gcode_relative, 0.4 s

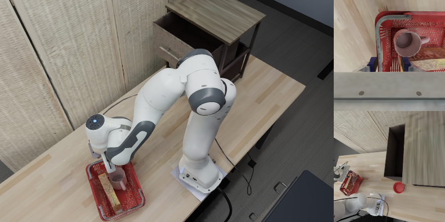R 254 310 190, 3 1 -100, -94 35 -3, 49. Camera -330 514 1315, 42 -41 -81, -70 -71 0

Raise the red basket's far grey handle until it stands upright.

G91 G1 X17.3 Y1.3 Z-17.3 A0.1 B0.1 C0.0 S49.7
